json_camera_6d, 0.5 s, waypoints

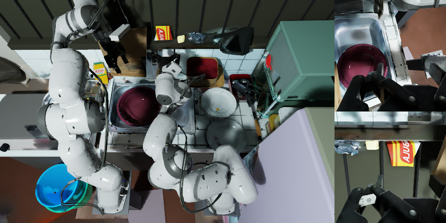R -7 -333 1117, 1 -83 56, -100 -1 1, 88. L -217 -215 1019, 38 73 57, -25 67 -70, 89. Camera 1369, -1 -48 -88
{"right": {"position": [-0.007, -0.333, 1.117], "rotation": [0.003, 0.564, 0.825, -1.000, -0.008, 0.009], "gripper": 0.088}, "left": {"position": [-0.217, -0.215, 1.019], "rotation": [0.891, -0.119, -0.438, -0.252, 0.673, -0.695], "gripper": 0.089}}

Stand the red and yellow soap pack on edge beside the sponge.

{"right": {"position": [-0.005, -0.328, 1.115], "rotation": [0.012, 0.566, 0.824, -1.000, 0.003, 0.012], "gripper": 0.089}, "left": {"position": [-0.217, -0.216, 1.019], "rotation": [0.891, -0.119, -0.438, -0.251, 0.673, -0.695], "gripper": 0.089}}
